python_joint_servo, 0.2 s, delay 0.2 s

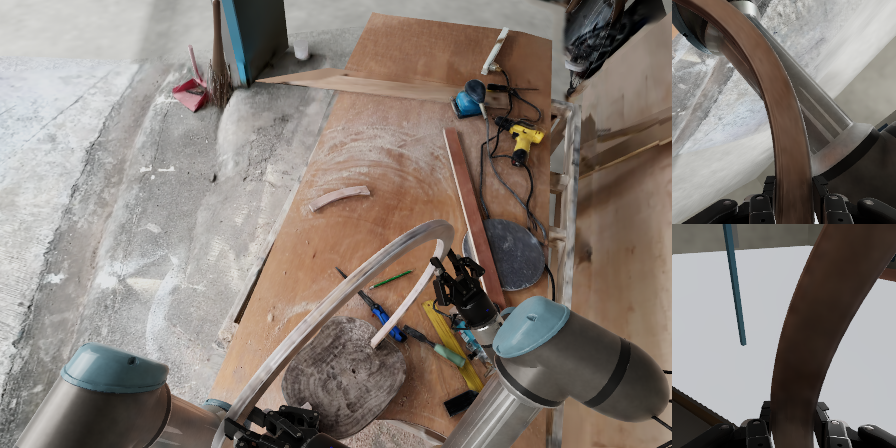R joints 60 -54 119 -306 -33 59, 523 -195 343, 64 60 48, -69 73 2, 37. L joints -13 -96 81 -3 -81 -137, 143 151 525, 38 87 -31, -63 49 61, 33. Camera 82 14 1151, 53 4 -84, 7 -100 0
right.servo_j([1.048, -0.951, 2.080, -5.349, -0.578, 1.022])
right.gripper.move(0.037)
left.servo_j([-0.236, -1.674, 1.414, -0.058, -1.406, -2.393])
left.gripper.move(0.033)

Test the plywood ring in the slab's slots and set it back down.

right.servo_j([1.047, -0.944, 2.074, -5.374, -0.570, 1.037])
right.gripper.move(0.000)
left.servo_j([-0.251, -1.690, 1.446, -0.079, -1.417, -2.407])
left.gripper.move(0.000)
